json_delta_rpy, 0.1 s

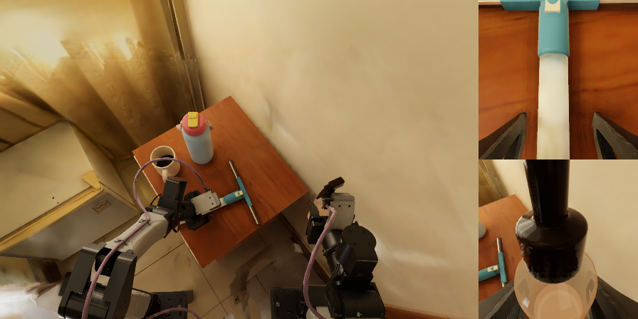R 231 -238 269, 87 -2 -50, -3 -100 0, 48. L 286 66 26, 23 -56 -80, -92 -38 1, 57. Camera 78 -18 927, 39 -2 -92, -3 -100 2

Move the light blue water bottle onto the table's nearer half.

{"right": {"grip": 0.05}, "left": {"position": {"x": 5.9, "y": 4.1, "z": 18.6}, "rotation": {"roll": -0.4, "pitch": -0.2, "yaw": 1.0}}}
